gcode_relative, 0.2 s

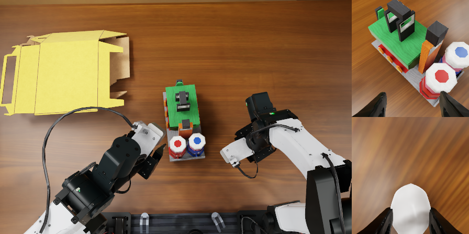R 210 -190 20, -6 11 -99, 87 50 0, 34. L 205 76 177, 60 -48 -64, -63 -78 -2, 51. Camera 28 21 917, 31 0 -95, -1 -100 0

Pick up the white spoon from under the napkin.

T1 G91 G1 X1.0 Y-0.2 Z0.6 A0.0 B0.0 C0.0 S32.0
T2 G91 G1 X0.0 Y0.0 Z0.0 A0.0 B0.0 C0.0 S50.6
